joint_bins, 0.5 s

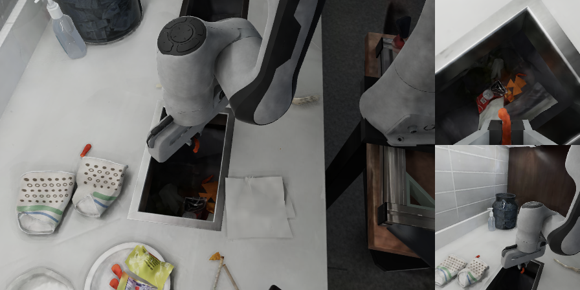R joints 7 25 10 -143 -19 167 112, 427 161 37, 1 1 -100, -54 -84 -1, 7. Camera 312 501 667, 8 -46 -88, -98 -18 0

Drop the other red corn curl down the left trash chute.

124 130 131 129 124 128 130 7
